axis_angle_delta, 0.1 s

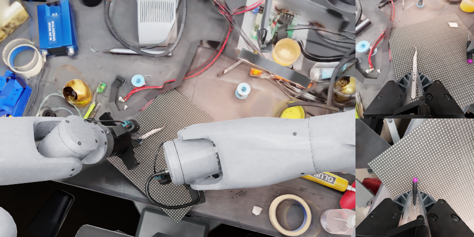R 205 -10 34, 0 1 -100, 87 49 0, 10. L 264 133 32, 36 -35 -86, -70 -71 0, 8. Camera 105 -6 875, 27 6 -96, 24 -97 0

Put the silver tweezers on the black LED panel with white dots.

right position: 0.0 -0.1 0.0; rotation: -0.10 -0.37 -0.92 0.1; gripper: 2.8
left rotation: 0.21 0.14 0.97 0.1; gripper: 2.8
